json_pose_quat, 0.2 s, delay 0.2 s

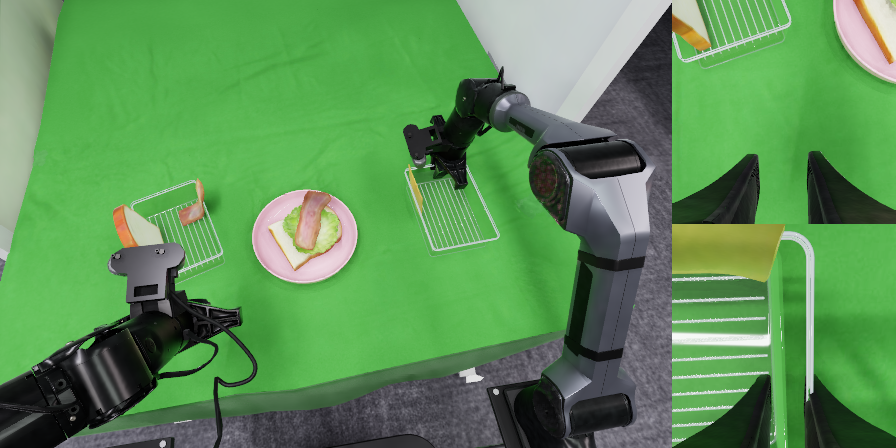R 471 -293 40, 10 8 -99, 99 2 10, 17. L 198 173 179, 49 0 -87, -3 -100 -2, 24. Camera 11 1 692, 49 -8 -87, -17 -99 0
{"right": {"position": [0.471, -0.293, 0.040], "rotation": [0.011, 0.696, 0.715, 0.063], "gripper": 0.017}, "left": {"position": [0.198, 0.173, 0.179], "rotation": [0.006, -0.967, 0.017, -0.254], "gripper": 0.024}}

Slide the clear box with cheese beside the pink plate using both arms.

{"right": {"position": [0.421, -0.288, 0.039], "rotation": [0.028, 0.812, 0.580, 0.058], "gripper": 0.014}, "left": {"position": [0.185, 0.131, 0.167], "rotation": [0.009, -0.968, 0.013, -0.251], "gripper": 0.025}}
